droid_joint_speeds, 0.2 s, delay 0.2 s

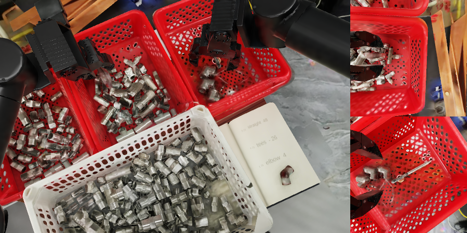R joints -77 -26 88 -64 -152 30 -71, 549 -129 63, 12 -4 -99, -31 -95 0, 47. L joints -51 27 -38 -71 119 50 71, 573 158 76, 31 -13 -94, 25 -94 21, 8. Camera 164 31 806, 33 -5 -94, -16 -99 0

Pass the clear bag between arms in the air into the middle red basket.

[0.00, 0.00, 0.00, 0.00, 0.00, 0.00, 0.00, 0.42, 0.00, -0.01, 0.00, 0.00, 0.00, -0.01, 0.01, 1.00]
